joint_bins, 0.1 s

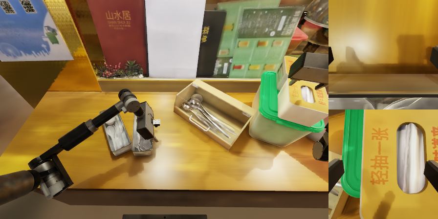R joints 150 -67 -89 -110 3 141 9, 570 -496 365, 45 -30 -84, -41 -91 10, 70. L joints -120 -91 143 -86 -35 87 28, 572 45 42, 2 -35 -93, -100 -7 1, 81. Torso joints 555. Base. Head 0 50. Camera 146 -1 734, 64 0 -77, 0 -100 0

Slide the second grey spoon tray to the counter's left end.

131 128 128 127 128 131 127 217 128 130 127 127 125 128 132 255 128 128 128 128 128 128
